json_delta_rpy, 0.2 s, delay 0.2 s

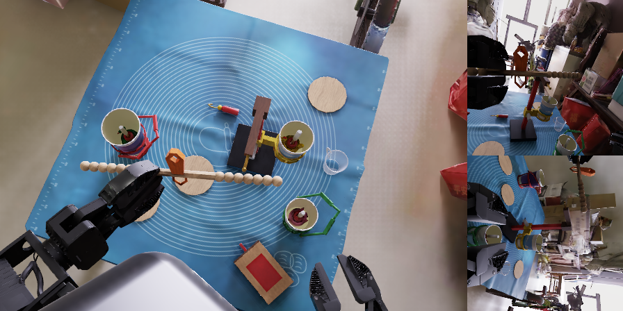R 254 -133 192, 69 69 -21, 71 -71 0, 31. L 243 184 311, 92 -32 -24, -31 -20 -93, 11. Camera 165 10 941, 25 12 -96, 43 -90 0

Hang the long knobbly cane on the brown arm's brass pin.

{"right": {"grip": 0.37}, "left": {"position": {"x": 5.2, "y": -20.4, "z": -13.5}, "rotation": {"roll": 3.5, "pitch": -5.6, "yaw": -2.1}, "grip": 0.00}}
